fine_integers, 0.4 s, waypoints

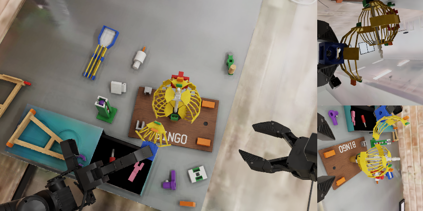R 351 -189 180, 44 69 -57, 84 -54 -1, 72. L 322 67 193, 37 -92 13, -23 4 97, 40. Camera 154 42 1013, 33 0 -94, -1 -100 0
35080,-18940,18038,-21468,-11721,-11149,7158,32156,6744,19330,14533,1287,4754,3979

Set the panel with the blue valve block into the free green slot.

35055,-18901,18043,-21469,-11711,-11150,7233,32553,8877,15511,14911,3986,5060,0
